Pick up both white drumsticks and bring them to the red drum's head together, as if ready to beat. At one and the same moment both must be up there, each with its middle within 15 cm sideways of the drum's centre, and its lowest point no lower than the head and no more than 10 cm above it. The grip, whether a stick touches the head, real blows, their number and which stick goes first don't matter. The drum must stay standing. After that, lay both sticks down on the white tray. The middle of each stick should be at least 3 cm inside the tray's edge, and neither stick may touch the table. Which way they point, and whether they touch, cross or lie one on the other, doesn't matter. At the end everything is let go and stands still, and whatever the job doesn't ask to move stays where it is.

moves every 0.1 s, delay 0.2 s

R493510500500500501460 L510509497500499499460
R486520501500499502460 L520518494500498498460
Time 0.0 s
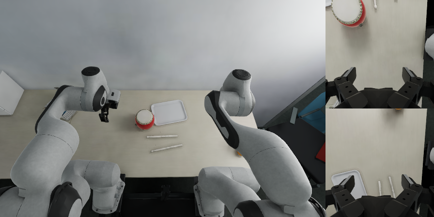C559 R577706364500600502497502400085e573623244 L429712367497600496493496400085e423625251

R481527502500499502460 L527525492501497498460
R481526503500500502464 L525523493502497498463
R482524503500500502474 L524522493501497497472
R482524502500499502483 L525522492501497497481
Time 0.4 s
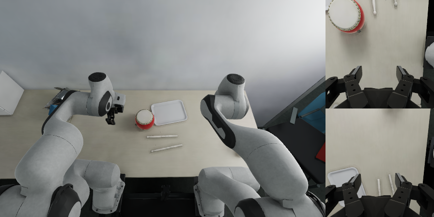C559 R572714364498600502498502400057e574622246 L437719364500600496496496400059e422625251

R482525502500499502493 L525523493501497498490
R482524502500500502500 L526523493501497498500
R482525502500500502500 L526523493501497498500
R481525502500499503500 L525522494501497498500
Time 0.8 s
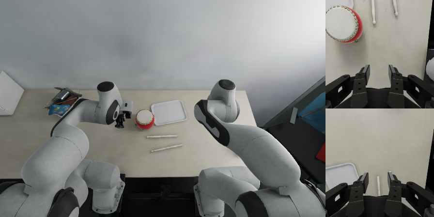C559 R565724364495600502499502400036e575620251 L447728360503600498500498400036e422625252

R481525502 L525522493501497498500
R482525503500500502500 L525523493501497497500
R482525503500500502500 L526523493501497497500
R482525502500499503500 L525523493501497497500
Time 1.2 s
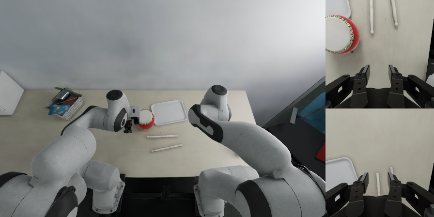C559 R557734365492600501500501400036e575618259 L457738357506600499504498400036e421623255

R482524502 L525523494501497498500
R482524502500500502500 L525523493501497498500
R481525502500500502500 L526523493500497498500
R481525502500499503500 L526523493500497497500
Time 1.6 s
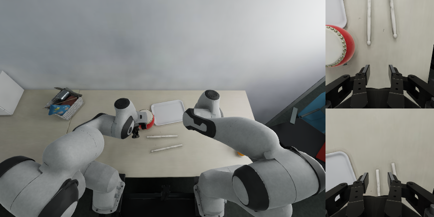C559 R550744366489599501501501400036e574616269 L467747353510600500508499400036e423620263

R482525502 L525523494501497497500
R482524502500499503500 L526522493501497497500
R481525503 L525522492501497498500
R481525503499500503500 L526523493501497498500
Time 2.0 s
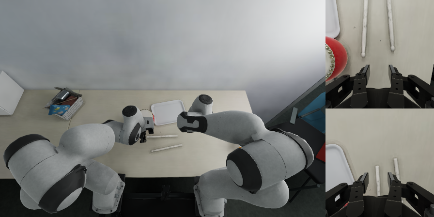C559 R543754366486599500502501400036e572615282 L478756350513599501512499401036e427618275

R482525503 L526523494501497498500
R482524503500499502500 L526523493501497497500
R483522502501499502500 L523520494501498497500
R486519501 L520517495501498498500
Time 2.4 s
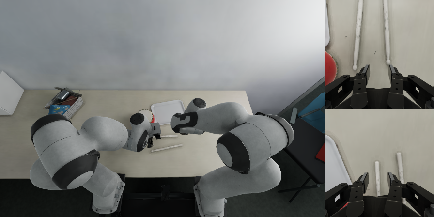C559 R535765367483599499503500400036e567617295 L488766346516599502516500401036e435617289

R489515502500500502500 L516513497
R494508502 L509507499
R494507502 L507506498500499499500
R495507501 L507506498
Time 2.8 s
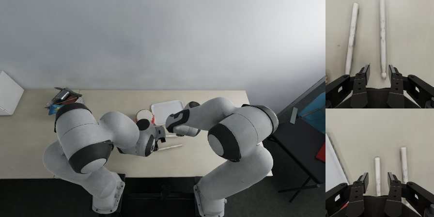C559 R530772367481598499503500400036e563620304 L495772344518598503519500402036e443620299

R494509501 L509508497500499499500
R495508501500499501500 L507507499
R496506501 L506505499
R496506501 L506505499500499499500
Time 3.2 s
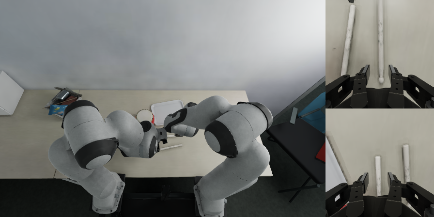C559 R528774368481598499504500400036e561621308 L498775343519598504520500402036e447621302

R496506501 L506506499
R496506501 L505506499
R498503501 L503503500
R499502501
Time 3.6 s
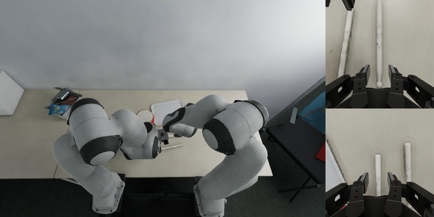C559 R527777368480598499504500400036e560622310 L500777342520598504521499402036e449622305

hold
hold
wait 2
R500511500 L501510500
R500520500 L501519500
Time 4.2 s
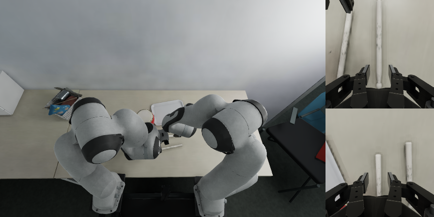C559 R526777368480598499504500400036e559623312 L500777342520598504521499402036e450624307

R501523501 L501523501
R500512502 L501513502e496517542
R499506501 L501507501e490515535
R499508499 L500508498e491515533
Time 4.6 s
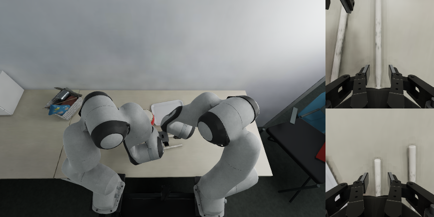C559 R527784368480598499504500400036e557627318 L500784342520598504521499402036e452629319

R500511500 L501512498e493518535
R500509501 L501511502e495514523
R500506501 L499507500
R499506500 L501506499
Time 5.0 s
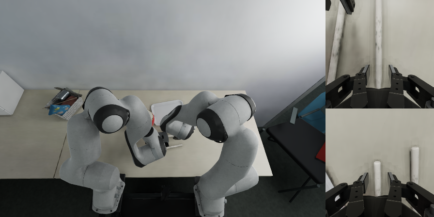C559 R526788368480598499504500400036e557629322 L501787343520598504521499402036e450635332

R500508501 L500509500
R500507501 L500508501
R500503501 L501503500e501501501
Le503497496
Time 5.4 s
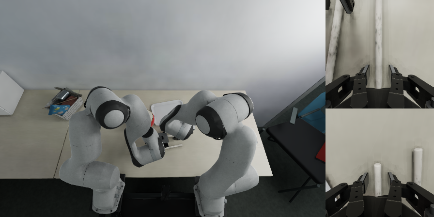C559 R526790368480598499504500400036e557631325 L500790342520598504521499402036e450638336

hold
hold
L499502500
hold
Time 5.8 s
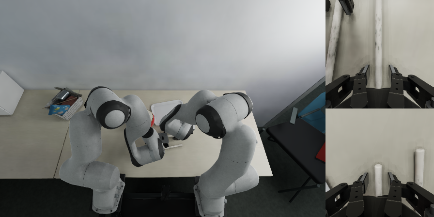C559 R526791368480598499504500400036e557632326 L501790342520598504521500402036e450638336

hold
hold
hold
hold
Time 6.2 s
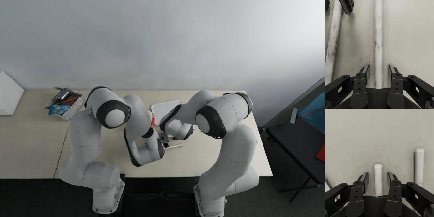C559 R526791368480598499504500400036e557632326 L501791342520598504521499402036e450639336

R500500500500501501464 L500500500501500500464
R500500500500501501464 L500500500501500500464
R501500500500500500467 L500500499500500499467
R500500500500500500477 L500499500500500499476
R499500499500500500487 L499499501500500500485e502496495
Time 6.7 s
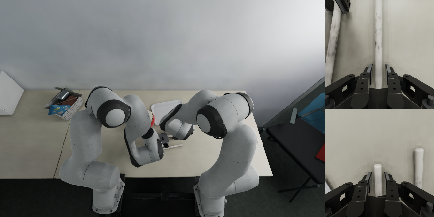C559 R526791368479598499504500400018e558632326 L501791342520598504521500402019e450639337

R501500500500500500487 L500499499500500500487e505495492
R501487501500500500487 L501486499500500500487
R500474500 L499473501500500500487
R498456499 L495457507
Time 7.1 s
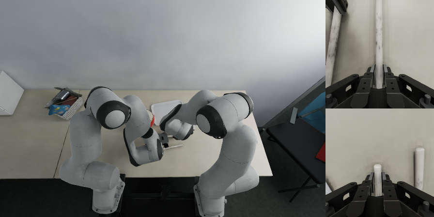C559 R526790368479598499504500400013e558631324 L501790342520598504521500402013e450636332

R499449499500498500490 L495449509
R499447507 L483455517e467471429
R498448515499498500490 L475463525e463483457
R495461522499497499490 L478478526
